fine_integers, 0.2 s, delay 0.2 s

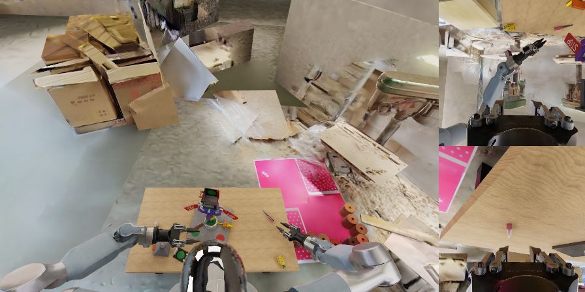R 461 -390 418, 68 53 -50, -61 79 1, 36. L 305 71 681, 3 -99 -15, 100 4 -3, 42. Camera -59 1 1676, 68 -3 -74, -1 -100 2
46101,-38998,41843,-6740,20153,4050,3553,30483,7123,68099,12778,13664,-11311,4210

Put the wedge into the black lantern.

46653,-39943,39881,-6543,20133,4029,3494,30495,7139,68089,12769,13658,-11298,4238
